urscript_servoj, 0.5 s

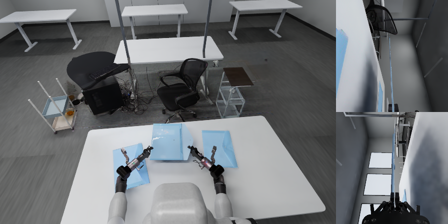R joints 13 5 12 -66 81 47 15, 583 -159 85, 81 59 0, 0 1 -100, 2. L joints -25 14 9 -50 -90 48 -23, 599 122 86, 67 -74 0, 0 0 100, 5. Camera -85 33 1161, 70 -4 -71, -8 -100 -2
servoj([0.2288, 0.0826, 0.2012, -1.1445, 1.4094, 0.8175, 0.2696]) # right
rq_move(247) # right
servoj([-0.4418, 0.2512, 0.1606, -0.8719, -1.5711, 0.8399, -0.4029]) # left
rq_move(238) # left

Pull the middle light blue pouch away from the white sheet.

servoj([0.2288, 0.0831, 0.2010, -1.1449, 1.4103, 0.8170, 0.2696]) # right
rq_move(204) # right
servoj([-0.4411, 0.2512, 0.1598, -0.8719, -1.5711, 0.8404, -0.4022]) # left
rq_move(255) # left
